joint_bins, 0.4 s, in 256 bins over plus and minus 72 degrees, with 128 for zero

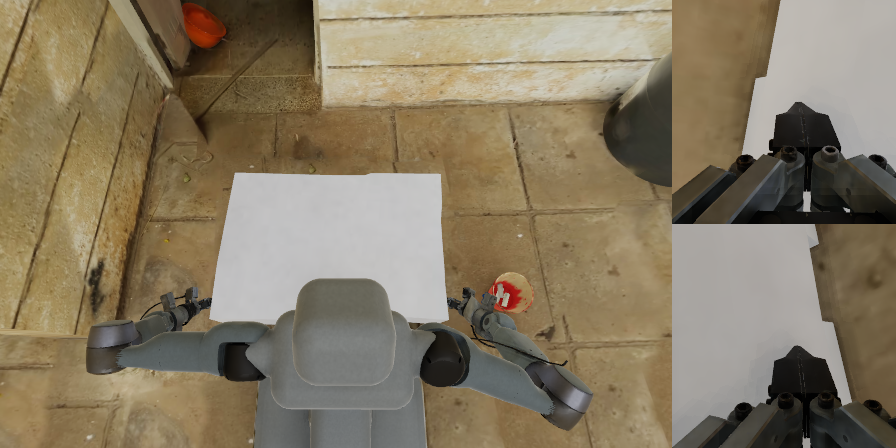R joints -106 26 20 84 88 -13 -23, 230 -412 87, 46 42 -78, -16 -83 -54, 0. L joints 59 -9 48 -71 -111 0 39, 222 498 90, 45 -42 -79, 17 -83 54, 0. Camera -15 10 1568, 36 1 -93, 1 -100 0

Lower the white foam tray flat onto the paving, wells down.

128 128 128 128 128 129 128 0 129 129 127 127 128 129 126 0
